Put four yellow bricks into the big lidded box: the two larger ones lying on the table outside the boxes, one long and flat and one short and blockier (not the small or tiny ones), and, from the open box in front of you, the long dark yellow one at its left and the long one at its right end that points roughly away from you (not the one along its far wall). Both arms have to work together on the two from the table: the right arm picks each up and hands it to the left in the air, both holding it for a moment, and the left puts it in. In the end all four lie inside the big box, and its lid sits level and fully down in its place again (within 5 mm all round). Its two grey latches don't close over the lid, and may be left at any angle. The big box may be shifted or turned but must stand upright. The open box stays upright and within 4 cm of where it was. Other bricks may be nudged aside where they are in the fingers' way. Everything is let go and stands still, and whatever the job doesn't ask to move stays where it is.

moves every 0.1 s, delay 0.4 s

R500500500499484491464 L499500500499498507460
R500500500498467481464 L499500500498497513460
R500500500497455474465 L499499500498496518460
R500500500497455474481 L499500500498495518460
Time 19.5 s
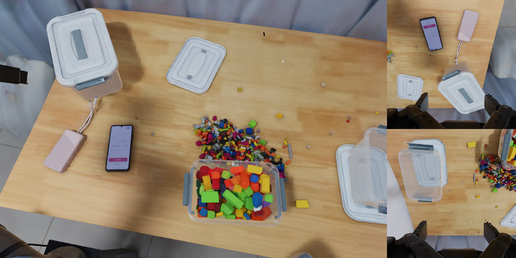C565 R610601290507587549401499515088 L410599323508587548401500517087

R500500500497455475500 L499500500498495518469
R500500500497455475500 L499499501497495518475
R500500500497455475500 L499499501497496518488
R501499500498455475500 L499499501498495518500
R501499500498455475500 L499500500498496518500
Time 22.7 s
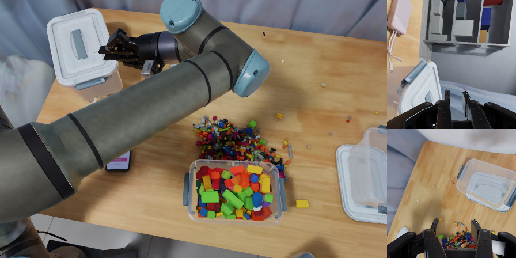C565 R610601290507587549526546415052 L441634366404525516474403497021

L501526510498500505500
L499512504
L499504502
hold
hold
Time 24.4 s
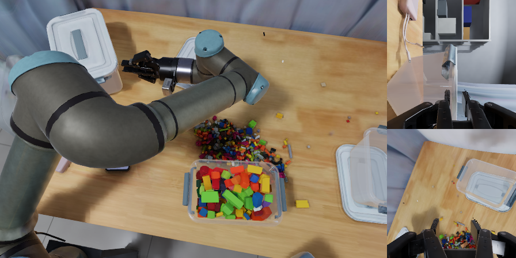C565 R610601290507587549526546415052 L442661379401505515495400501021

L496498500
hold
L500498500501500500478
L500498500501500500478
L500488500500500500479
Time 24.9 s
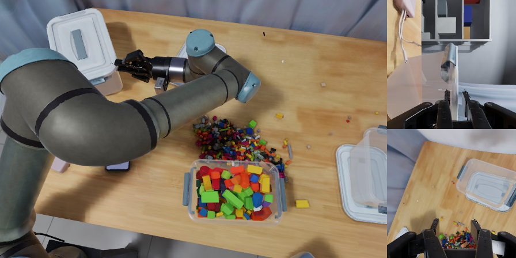C565 R610601290507587549526546415052 L438661380401505515495400501021

L500479499500500500488
L500471500500500500488
L500471500501500500488
L500481500
L500491499
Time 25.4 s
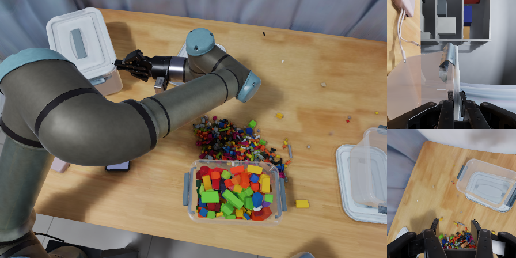C565 R610601290507587549526546415052 L438658380401505515495400502011

hold
hold
hold
hold
hold
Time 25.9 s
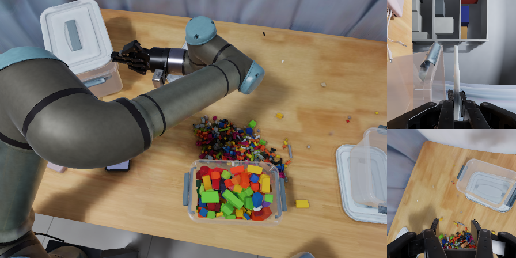C565 R610601290507587549526546415052 L438651380401505515495400501011

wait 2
L500501508
L498505526
L493512550
L486519566
L480522569
L477520559
L481515540
L490509518
L497504505
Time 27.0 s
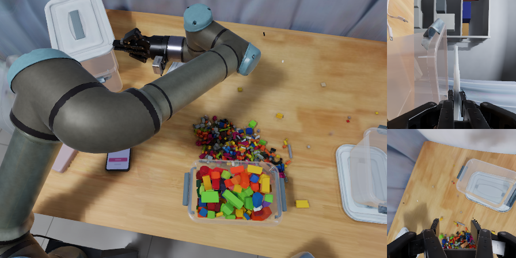C565 R610601290507587549526546415052 L435656400401505515495400500011

L499502500
hold
L499502500
hold
hold
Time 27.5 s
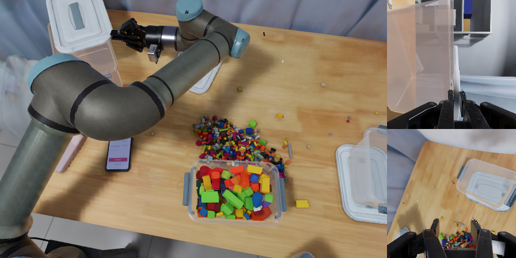C565 R610601290507587549526546415052 L430659410401505515495400500011

hold
L499501501499500500514
L499501501499500500512
L505500500500500500512
L510500499
L514499498
L515499498500500499500
L513492499499500495500
L512486499499500492500
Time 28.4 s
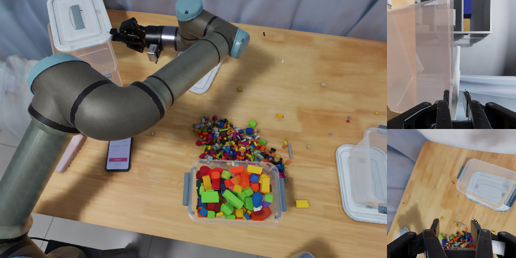C565 R610601290507587549526546415052 L431659410401505515495400501023

L511474498498500487500
L513468498498500484500
L512470498498500485500
L510477498499500488500
L505488498500500494500
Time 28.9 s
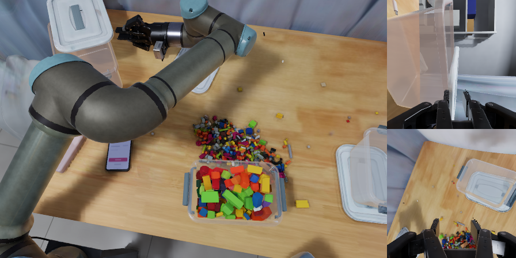C565 R610601290507587549526546415052 L437655410402514515487401502023

L503494499
L501498500
L501498500
hold
hold
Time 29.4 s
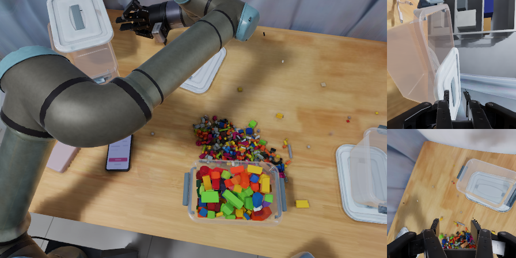C565 R610601290507587549526546415052 L440647409405529514471404505023

R500506502498498500500
R499525505492492501500
R497553509484483501500
R492581511476473502500
R483601509471465503500
R473615503467458504500
R463620492465452504500
R458619480464449504500
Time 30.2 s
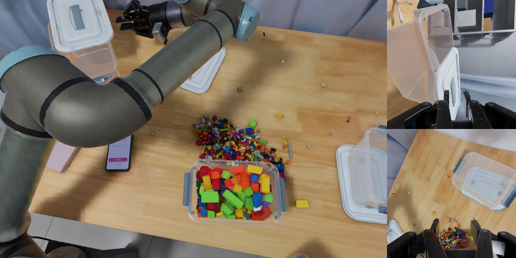C565 R609612292500592538537536414052 L440646409405529514471404504023

R457609470465449504500
R461595463467452505500
R468576462472458505500
R476556466478467505500
R486534477486479503500
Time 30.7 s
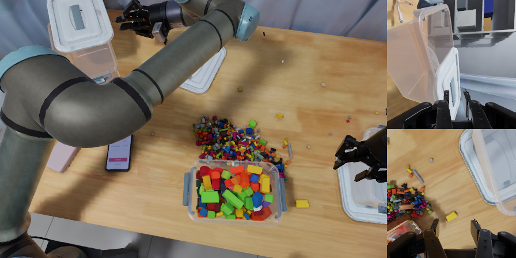C565 R593668288487596474590500457052 L440646409405529514471404504023

R494515489493491501500
R499504497
hold
hold
hold
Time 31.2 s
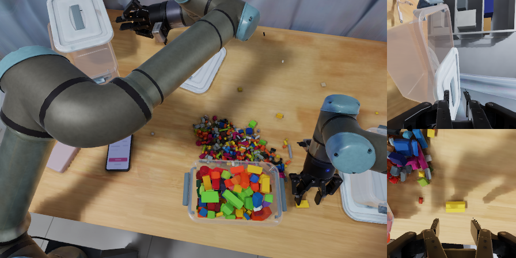C565 R583691276501582443600500502052 L440646409405529514471404504023

L500500500500500500537
L500500500500500500537
L500500500500500500536
L500500500500500500522
L500500500500500500509
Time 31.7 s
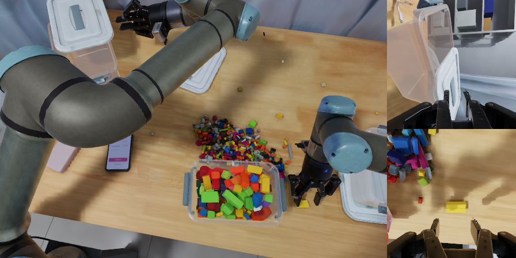C565 R583692276501582442600500502052 L440646409405529514471404504024

hold
hold
L501501497500498499500
L503504488502494495500
L506509475503489490500
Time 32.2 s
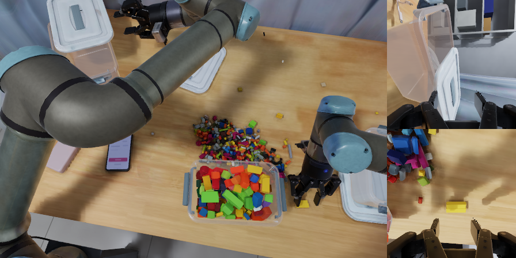C565 R583692276501582442600500502052 L440646409406529514471404504060

L511516463505484485500
L518517454506480481500
L527520450506477478500
L536520449505476475500
L544519452504476474500
L549515456503477474500
L550510462502480476500
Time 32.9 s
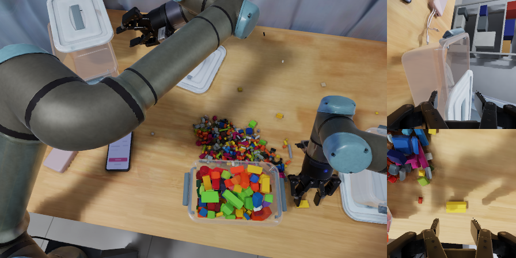C565 R583692276501582442600500502052 L445651395412548497453413490060

L545506470501484479500
L537502478501488484500
L524501486500492490500
L511500493500496495500
L503501498
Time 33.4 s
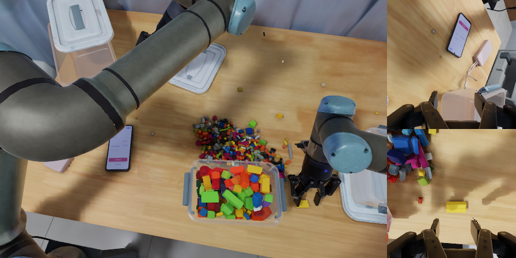C565 R583692276501582442600500502052 L466658373446580472429440464060

hold
hold
hold
hold
hold
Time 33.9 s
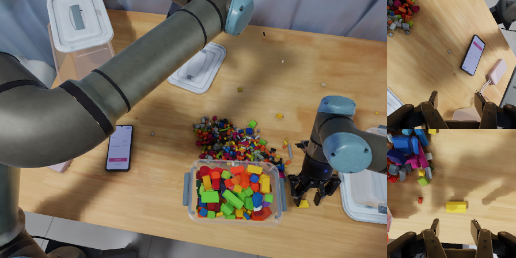C565 R583692276501582442600500502052 L473658370456584469426446459060

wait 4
L503500498500499499500
L513499493500496495500
L528497486500492488500
L544492479499489481500
L557485474498486477500
L565477472497485474500
L570468471496485471500
L570460471496487470500
L566453472495488470500
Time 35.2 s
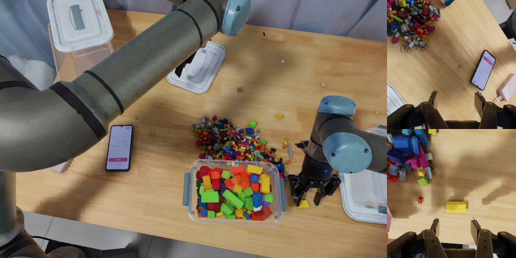C565 R583692276501582442600500502052 L486656363478590462423460450060

L558450474494490473500
L546452478494493476500
L533459482496495482500
L520473488498497489500
L509487494499499495500
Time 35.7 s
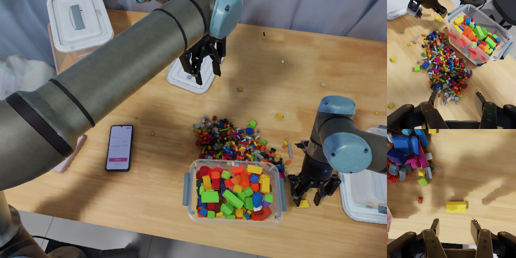C565 R583692276501582442600500502052 L516639350527585455424490436060

L503496498
L501498499
hold
hold
hold
